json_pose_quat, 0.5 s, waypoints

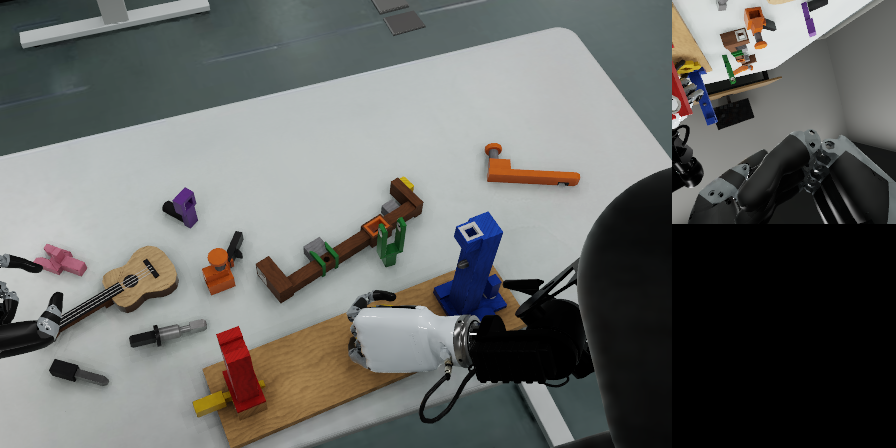R 375 1 30, 36 -8 -93, 6 100 -6, 75, tips -47 107 182, -45 196 193, -52 124 145, -72 130 134, -91 136 124. L 432 363 214, 50 -85 -15, 85 45 28, 30, tips 51 111 185, 55 177 196, 55 125 144, 76 130 135, 96 133 126. Camera -14 172 858, 56 -15 -82, -26 -97 0
{"right": {"position": [0.375, 0.001, 0.030], "rotation": [0.186, 0.026, 0.982, -0.034], "gripper": 0.075, "thumb": [-0.047, 0.107, 0.182], "index": [-0.045, 0.196, 0.193], "middle": [-0.052, 0.124, 0.145], "ring": [-0.072, 0.130, 0.134], "little": [-0.091, 0.136, 0.124]}, "left": {"position": [0.432, 0.363, 0.214], "rotation": [0.608, 0.466, 0.597, -0.238], "gripper": 0.030, "thumb": [0.051, 0.111, 0.185], "index": [0.055, 0.177, 0.196], "middle": [0.055, 0.125, 0.144], "ring": [0.076, 0.130, 0.135], "little": [0.096, 0.133, 0.126]}}

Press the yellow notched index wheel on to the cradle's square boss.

{"right": {"position": [0.374, 0.001, 0.023], "rotation": [0.182, 0.029, 0.982, -0.028], "gripper": 0.030}, "left": {"position": [0.432, 0.362, 0.214], "gripper": 0.034, "thumb": [0.051, 0.112, 0.185]}}
